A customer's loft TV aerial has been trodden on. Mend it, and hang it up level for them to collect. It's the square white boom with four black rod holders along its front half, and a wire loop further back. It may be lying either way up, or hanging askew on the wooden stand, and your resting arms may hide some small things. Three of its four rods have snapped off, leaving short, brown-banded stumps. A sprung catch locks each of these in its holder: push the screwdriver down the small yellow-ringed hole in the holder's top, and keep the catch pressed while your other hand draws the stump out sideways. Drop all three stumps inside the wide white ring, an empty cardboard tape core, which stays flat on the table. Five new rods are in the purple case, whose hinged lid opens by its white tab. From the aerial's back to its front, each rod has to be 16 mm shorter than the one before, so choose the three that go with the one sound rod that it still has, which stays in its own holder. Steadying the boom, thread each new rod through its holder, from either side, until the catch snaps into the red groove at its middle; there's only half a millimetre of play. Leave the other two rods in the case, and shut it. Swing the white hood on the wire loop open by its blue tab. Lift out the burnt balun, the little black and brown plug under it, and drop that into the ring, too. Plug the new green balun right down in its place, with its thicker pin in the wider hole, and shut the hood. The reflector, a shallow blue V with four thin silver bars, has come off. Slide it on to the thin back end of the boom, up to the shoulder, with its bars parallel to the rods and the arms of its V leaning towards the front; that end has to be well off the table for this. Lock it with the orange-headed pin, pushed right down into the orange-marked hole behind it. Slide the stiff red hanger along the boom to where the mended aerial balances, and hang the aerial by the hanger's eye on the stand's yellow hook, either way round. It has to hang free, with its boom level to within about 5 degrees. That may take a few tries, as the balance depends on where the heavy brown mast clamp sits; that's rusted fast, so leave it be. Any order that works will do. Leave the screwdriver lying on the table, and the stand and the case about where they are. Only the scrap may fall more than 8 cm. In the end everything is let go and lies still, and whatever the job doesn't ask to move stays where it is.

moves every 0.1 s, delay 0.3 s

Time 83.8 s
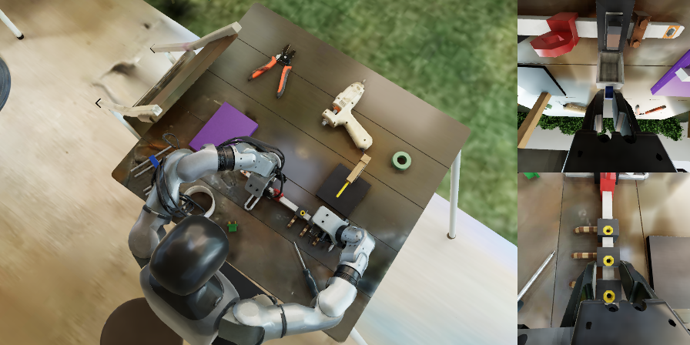C573 R535807304449576539560500580030e534756249 L509794344524592531419501559010e457732323

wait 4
L499501500501500500516
L499500500501500500516
L502498499500501499509
L504497498
L504497498
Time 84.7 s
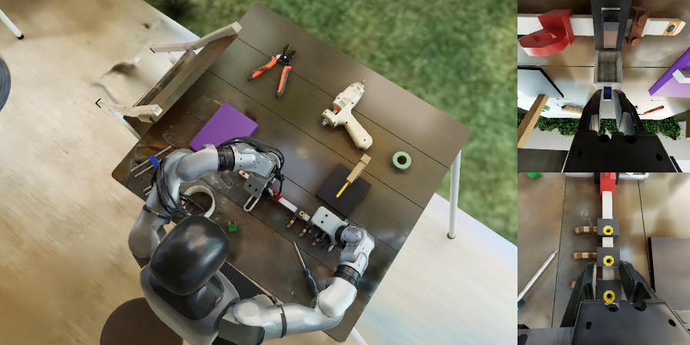C573 R534807304448577538559500581030e534756249 L508795345522592532419499558021e457733323

L504497498
L501486494499501499500
L499475490498501500500
L494477481492502503500
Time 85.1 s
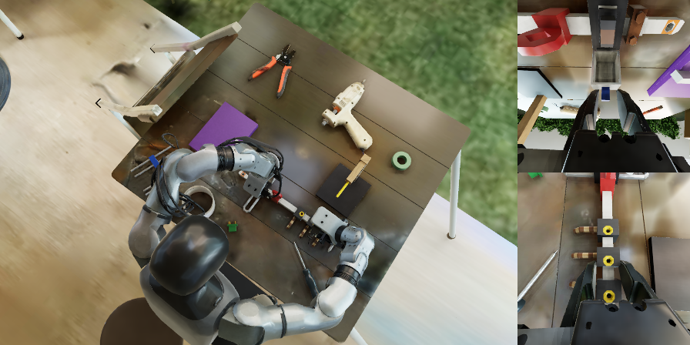C573 R534807304448577538559500581030e534756249 L508795345522592533419499558026e456732323

L491484475487502505500
L490491472484502507500
L492492475486502506500
L496492479488501503500
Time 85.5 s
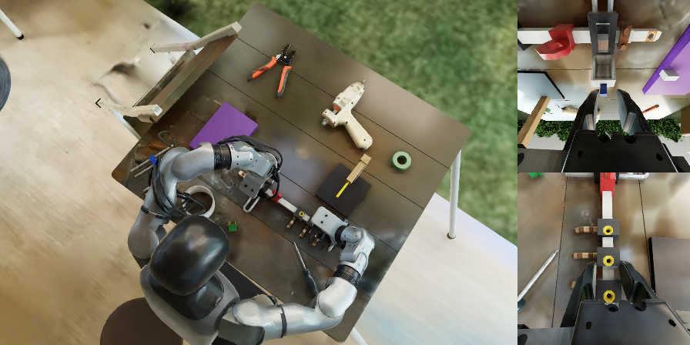C573 R534807304448577538558500581030e534756249 L504791341517595528419497559026e455730323

L500493486493501500500
L503497492496500499500
L505501495498500498500
L505503495498500498500
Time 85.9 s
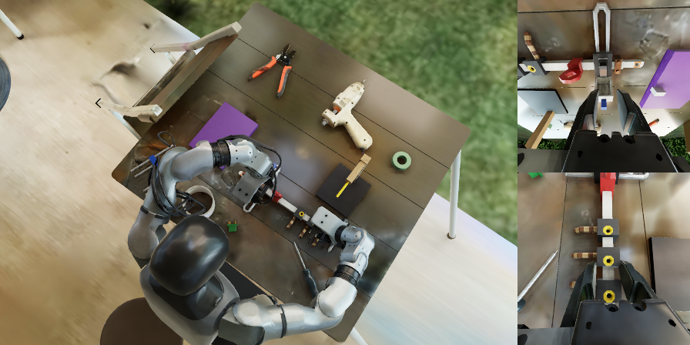C573 R534807304448577538558500581030e534756249 L499790334507599513421497561026e455730323

L506503496498500497500
L506503496499500497500
L506500497499500497500
L506500498
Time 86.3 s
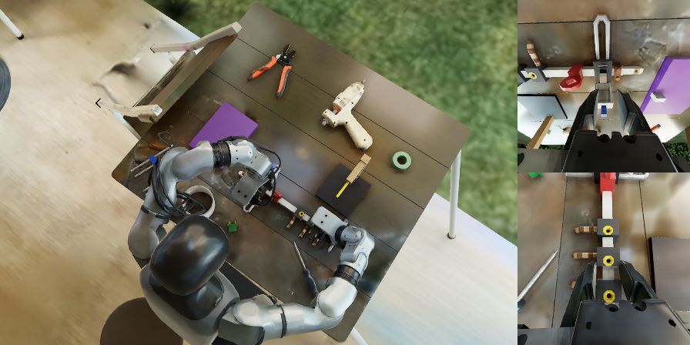C573 R534807304448577538558500581030e534756249 L498792333504599510421497561026e455730324

L507501499500500497500
L507499500501500497500
L507496500501500497500
L507495500500500496500
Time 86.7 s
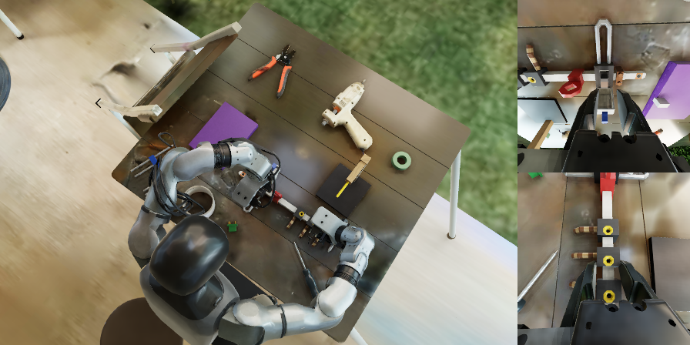C573 R534807304448577538558500581030e534756249 L498795332504600509421498561026e455731324

L507495499500500496500
L507495499500500497500
L506494500500500497500
L506494500500500497500
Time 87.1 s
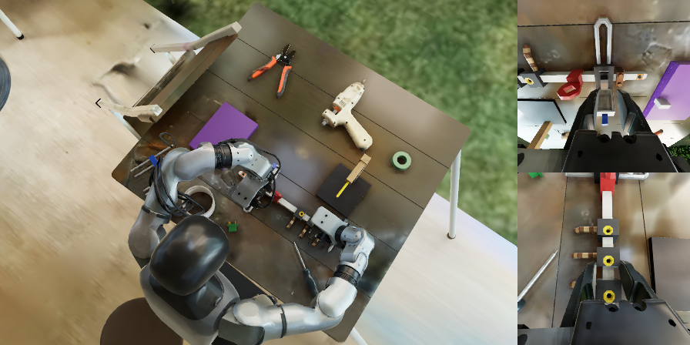C573 R534807304448577538558500581030e534756249 L498796332504600509421498561026e455732324

L506494500500500497500
L506494500500500497500
L507494500500500496500
L507495500500500496500
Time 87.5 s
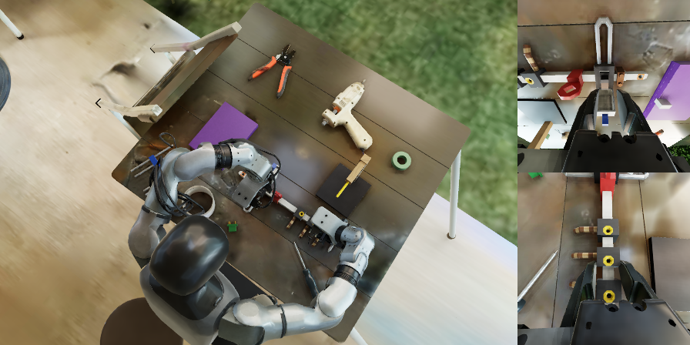C573 R534807304448577538558500581030e534756249 L498796332504599509421498561026e456732324

L506495500500500497500
L506495499500500497500
L506494499500500497500
L507494499500500497500e500497499
L506494499500500497500e500497499
L507494500500500497500e500497499
L507494500500500496500e499497499
L507493500500500496500
L506494499500500497500
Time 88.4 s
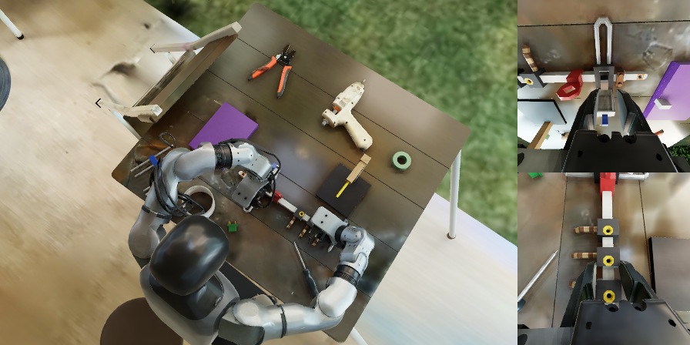C573 R534807304448577538559500581030e534756249 L498796332504600509421497561026e456732324

L506494499501500497500
L507493500501500497500
L507493499500500496500
L508493501500500496500
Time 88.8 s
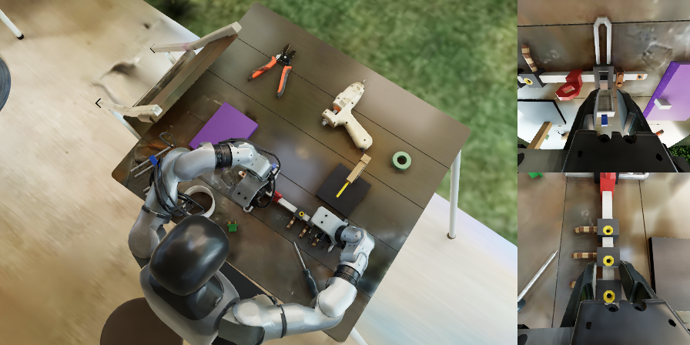C573 R534807304448577538559500581030e534756249 L498796332504600509421497561026e456732324

L507493500500500496500
L508493500501500496500
L507493499500500497500
L507493499500500497500
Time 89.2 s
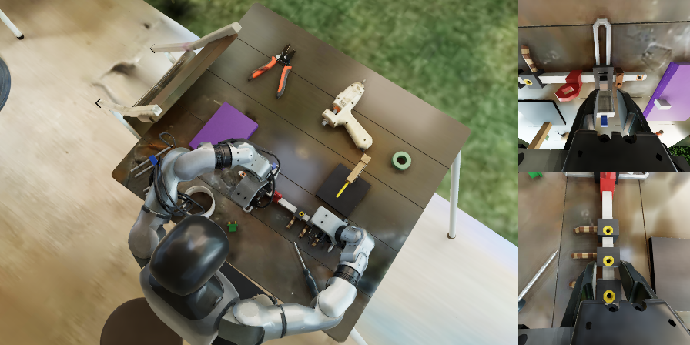C573 R534807304448577538559500581030e534756249 L498796332504600509421497561026e455732324

L508493500501500496500
L507493499500500496500
L507493499500500496500
L507493501501500496500
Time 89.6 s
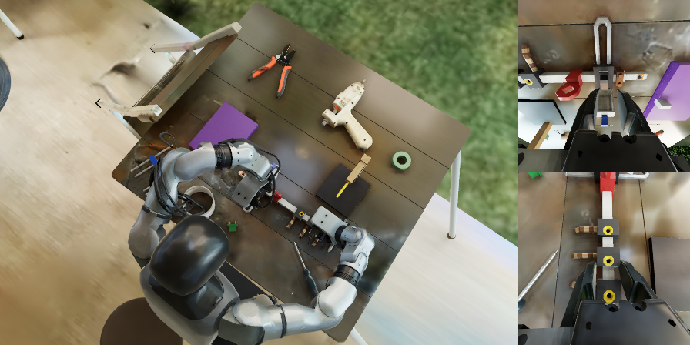C573 R534807304448577538559500581030e534756249 L498796332504600509421498561026e456732324

L507493500501500497500
L508493500500500496500e500497499
L508492500500500496500e500497499
L508492501501500496500e500497499
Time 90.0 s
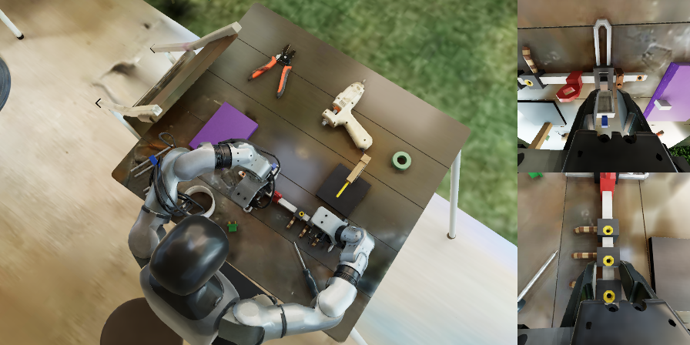C573 R534807304448577538559500581030e534756249 L497796332504600509421498561026e455732324

L507493500501500497500e500497499
L507493500501500496500
L508493499500500496500
L508493499500500496500
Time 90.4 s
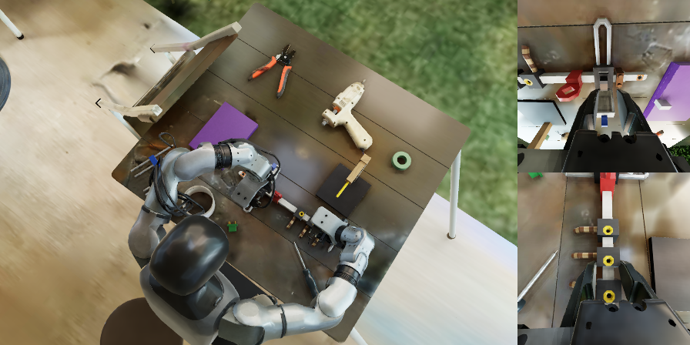C573 R534807304448577538559500581030e534756249 L498796332504600509421498561026e455732324

L508492500500500496500
L508492499500500496500
L508493499500500496500
L508493500500500496500
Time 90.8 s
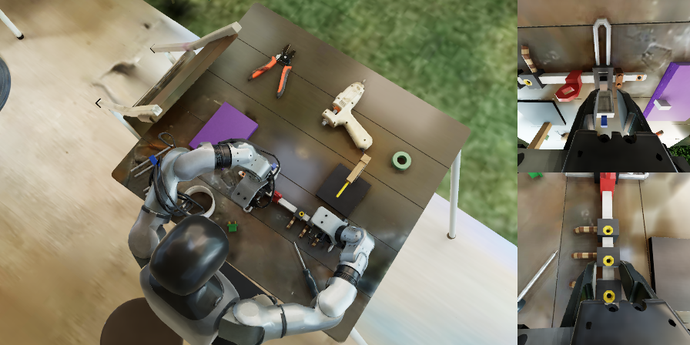C573 R534807304448577538559500581030e534756249 L497796332504600509421497561026e455732324

L508493500500500496500
L508493500500500496500
L508493499500500497500
L508493499500500497500
L508493499500500496500
L507493498500500496500
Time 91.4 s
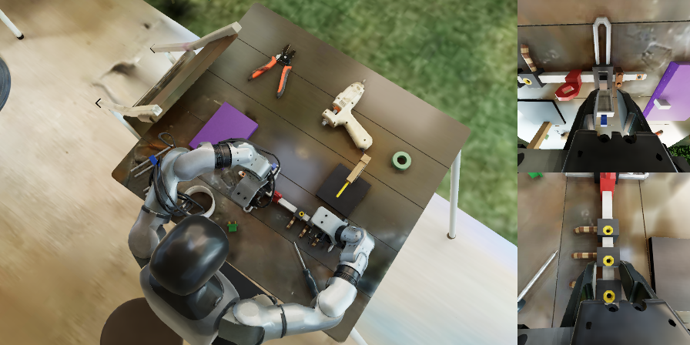C573 R534807304448577538559500581030e534756249 L497796332504600509421498561026e455732324

L507494498500500496500
L508493498500500496500
L508493499500500496500
L508493499500500496500
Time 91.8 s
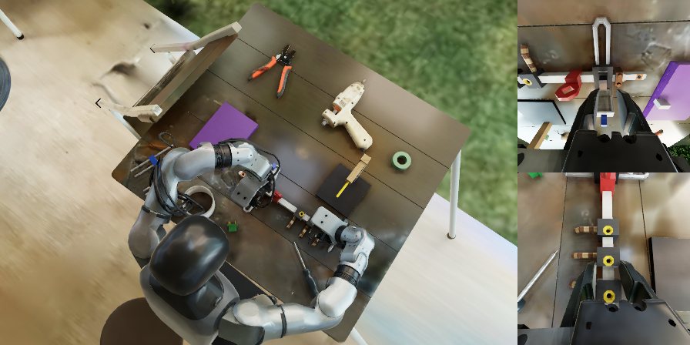C573 R534807304448577538559500581030e534756249 L497796332504600509421497561026e455732324

L509493498501499495500
L510493497501498495500
L512492496501498494500
L513492496501497494500
L512492495501498494500
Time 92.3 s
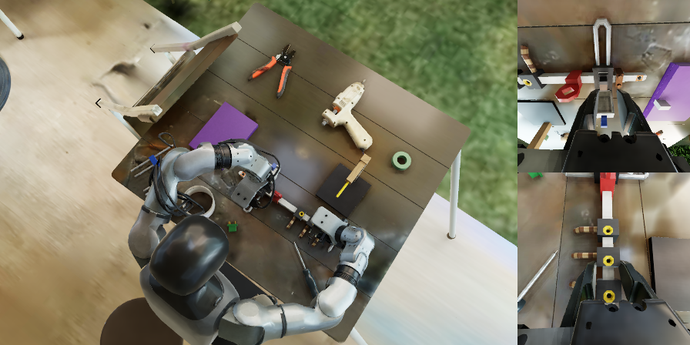C573 R534807304448577538559500581030e534756249 L497796332504599509420497560026e455732324

L510492496500499495500
L509492497500500495500
L509492498500500496500
L509492498500500496500
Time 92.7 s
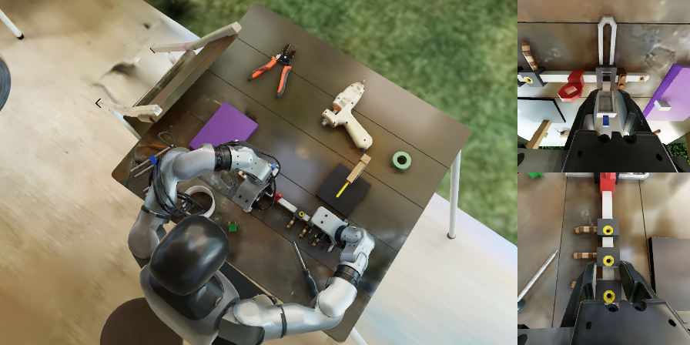C573 R534807304448577538559500581030e534756249 L498796331505599511419498558026e455731324

L509492499500500496500
L509491499500500495500
L509492499500500495500
L508492499500500496500
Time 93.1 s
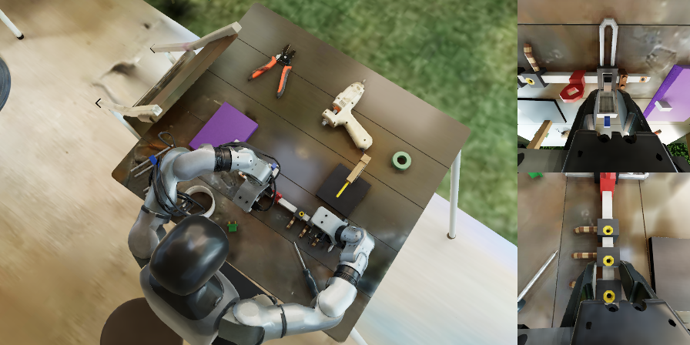C573 R534807304448577538559500581030e534756249 L498796331505599511419498558026e455731324

L509492499500500496500
L508492499500500496500
L509492499500500496500
L508492498500500496500
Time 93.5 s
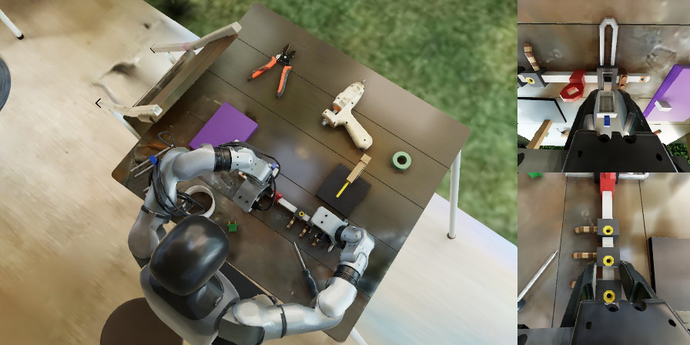C573 R534807304448577538559500581030e534756249 L498796331506599511419498558026e455731324

L508492498500500496500
L509497498499500496500
L509501499499500495500
L509505499499500495500
L508506499500501495500
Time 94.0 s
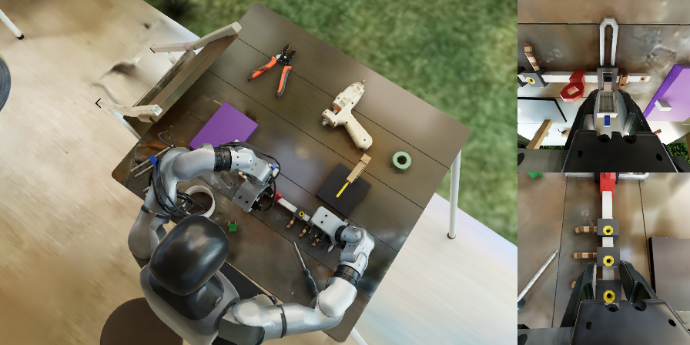C573 R534807304448577538559500581030e534756249 L498796331506599511419498558026e455731324

L508502499501501496500
L507498499501500497500
L507495500500500497500
L507495500500500497500
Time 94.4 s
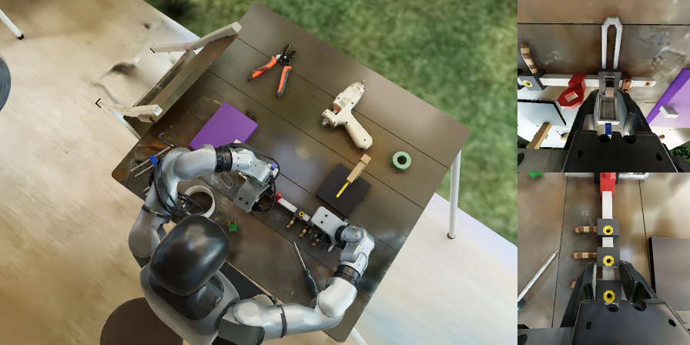C573 R534807304448577538559500581030e534756249 L499800330507599510419500559026e455733324

L507495500500500497474
L507494499500500497474
L507494499500500497489
L507494499500500496490
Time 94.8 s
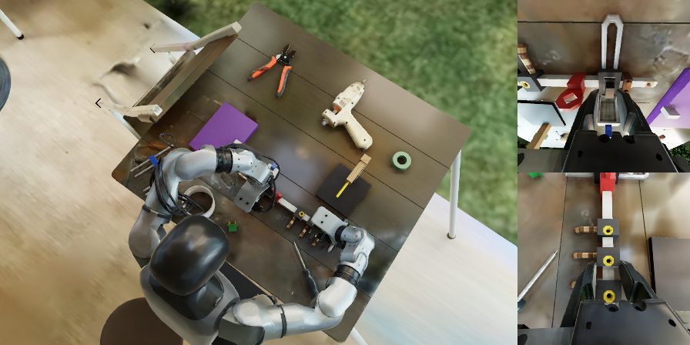C573 R534807304448577538559500581030e534756249 L499800330507599510419500558019e456733324

L507494499500500496490
L507494499500500497490
L507490499500501497490
L507486499500501497490
L507482499500500496490
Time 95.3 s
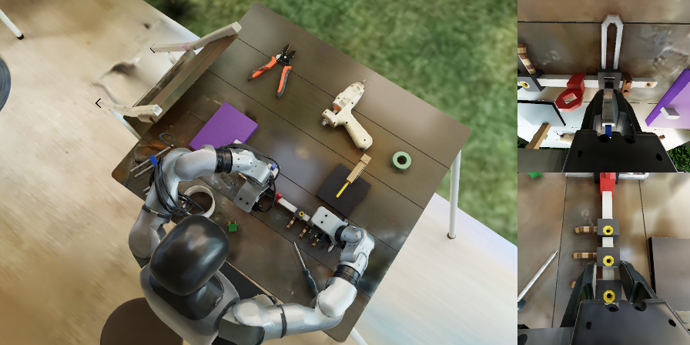C573 R534807304448577538559500581030e534756249 L499800330507599510419500558012e455733324

L507480499500500496490
L507475498500500496490
L507471497499500497490
L507477497499500496490
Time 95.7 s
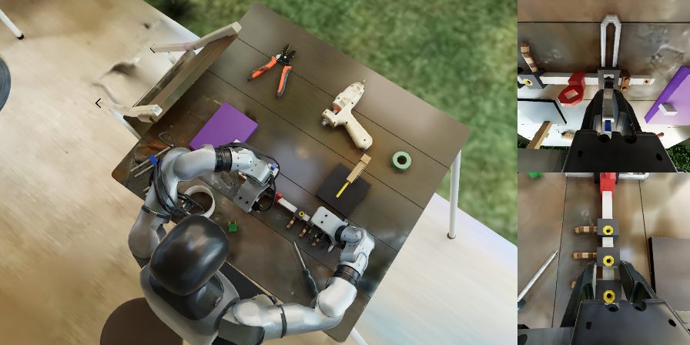C573 R534807304448577538559500581030e534756249 L499798331507599511419500558011e455732324

L508485497499500496490
L507490497499500496490
L508492497499501496490
L508492497500501496490
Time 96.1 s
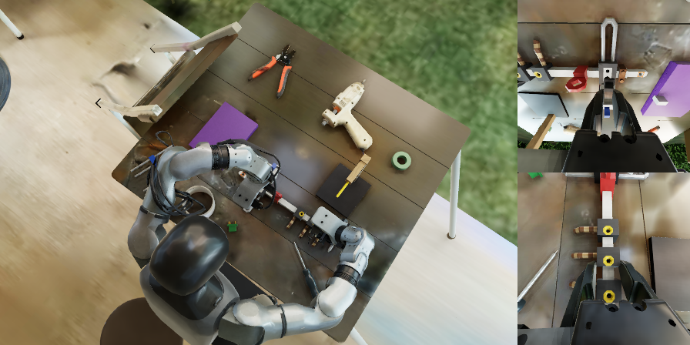C573 R534807304448577538559500581030e534756249 L499792331507599511419500558011e454729324

L508492498500500496490
L508492498500500496490
L508492498500500496490
L508492498500500496490
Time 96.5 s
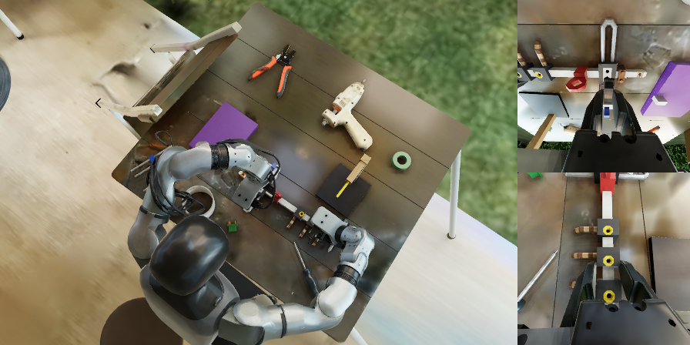C573 R534807304448577538559500581030e534756249 L498792331507599510419500559011e454729324

L508492498500500496490
L508492499500500496490
L508492499500500496490
L507493499500500497490
L506494499500500497490
L506494498500500497490
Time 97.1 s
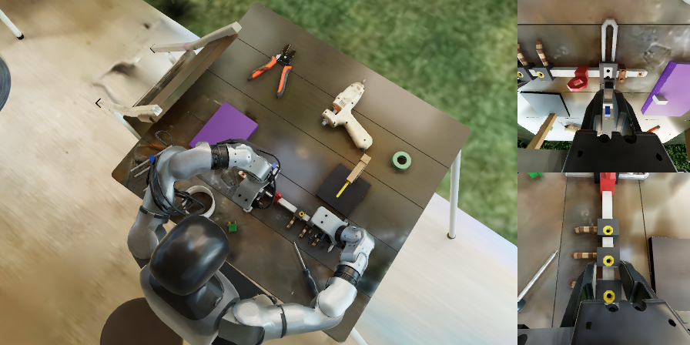C573 R534807304448577538559500581030e534756249 L499791331507599511419500559011e454729323

L506495498
L505495499
L505495499
L505495499
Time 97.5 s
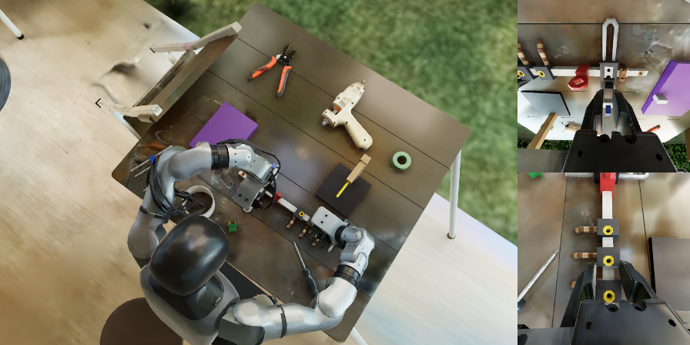C573 R534807304448577538559500581030e534756249 L499791331508599511419500559011e454729323

L505495499
L505495499
L505495499
L505495499
L504496499
L503497499
L502499500
hold
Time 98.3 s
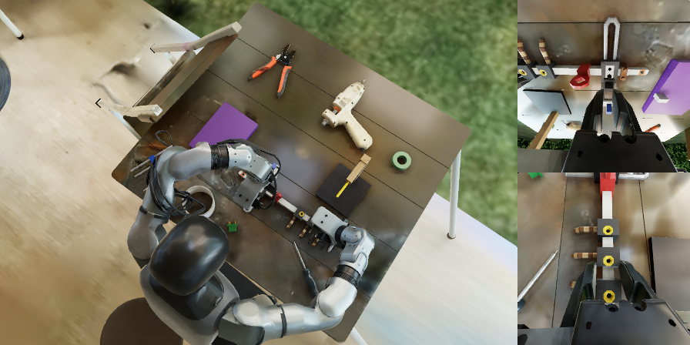C573 R534807304448577538559500581030e534756249 L500790330509599511419501559011e454728323

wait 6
L486495496494497499490
L472490492489495499490
L468490489487495499490
L466493486486495500490
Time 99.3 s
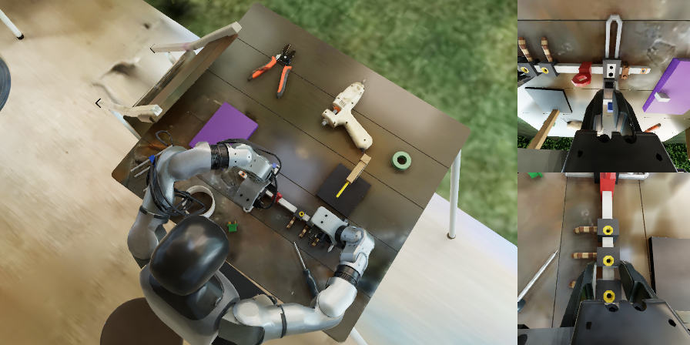C573 R534807304448577538559500581030e534756249 L500790331510599510419503558011e452728324

L463494485485495500490
L466495487487495500490
L465499485486496501490
L463501485485495501490
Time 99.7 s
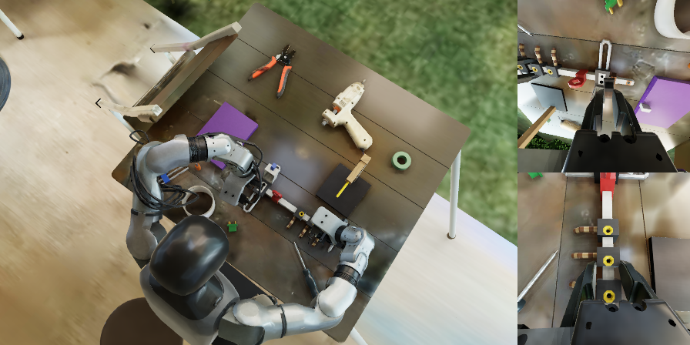C573 R534807304448577538559500581030e534756249 L489785329514599496414514549011e441726326

L467502487486496500490
L467505486486496500490
L464509485485496500490
L466510486486496500490
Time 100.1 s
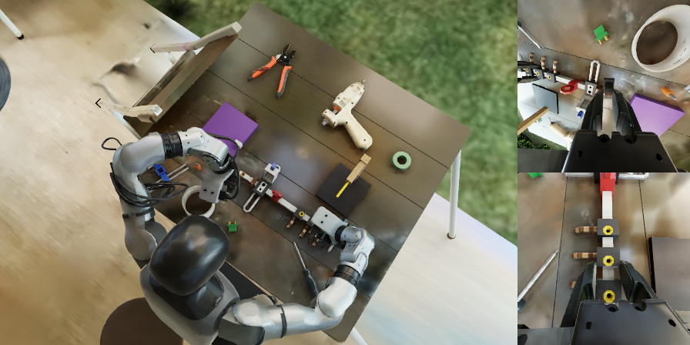C573 R534807304448577538559500581030e534756249 L477784326516597481410522538011e428727326

L470511486488497501490
L474510488489498501490
L476510489490498501490
L480509491492499501490
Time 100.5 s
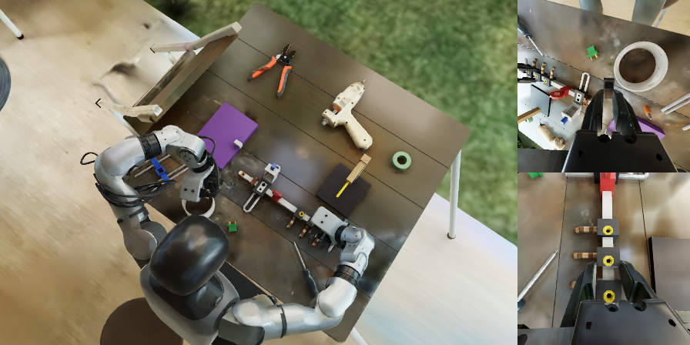C573 R534807304448577538559500581030e534756249 L466785323521593468408530527011e417730324

L484508493494499501490
L487507494495499501490
L490506495496500501490
L491505495496500501490
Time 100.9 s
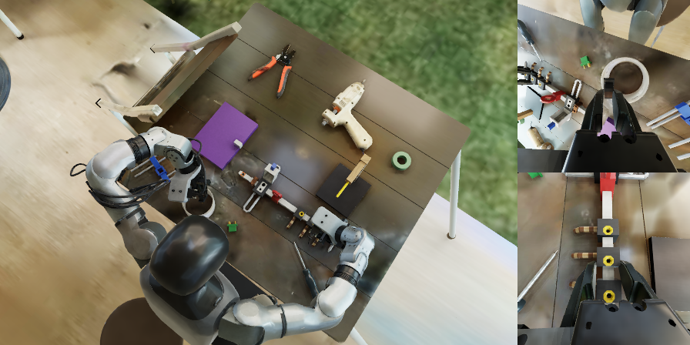C573 R534807304448577538559500581030e534756249 L458788320523588459408533520011e412733322

L491505495496500501490
L490506495496499501490
L490506494496499501490
L492505495496500501490
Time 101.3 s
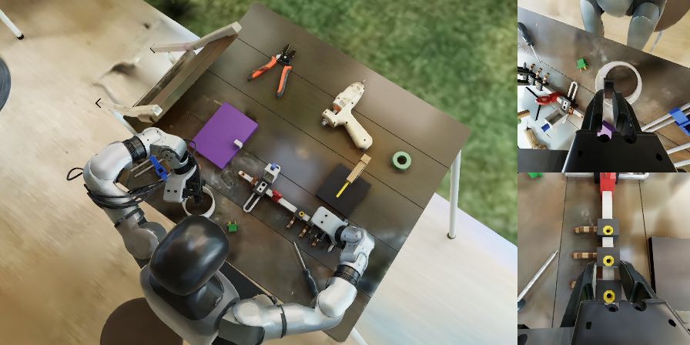C573 R534807304448577538559500581030e534756249 L455789320524587457408534518011e410734322

L495504495497500501490
L497503496
L497502496
L497503496
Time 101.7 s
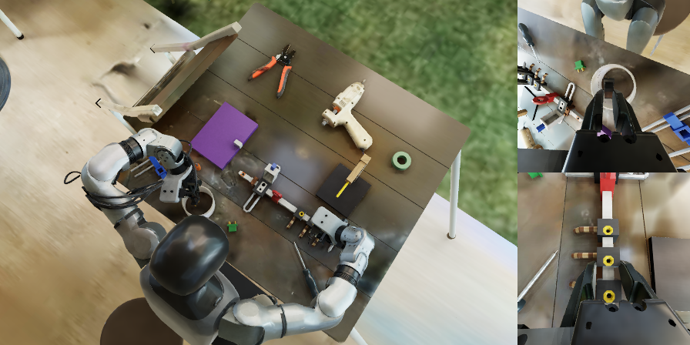C573 R534807304448577538559500581030e534756249 L454790319525586455407535515011e409735321

L498502496
L498502496
L498502496
L498502497
L498502497
L498502497
L498502496
L498502497
L498502497
L498502497
L498502497499501501514
L498502497499501501514
L498502497499501501510
L498502497
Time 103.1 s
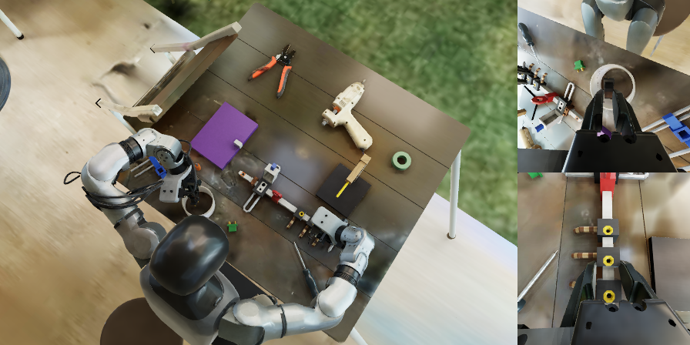C573 R534807304448577538559500581030e534756249 L453790319525586455407534515014e409735321

L498502497
L498502497
L498502497
L498502497
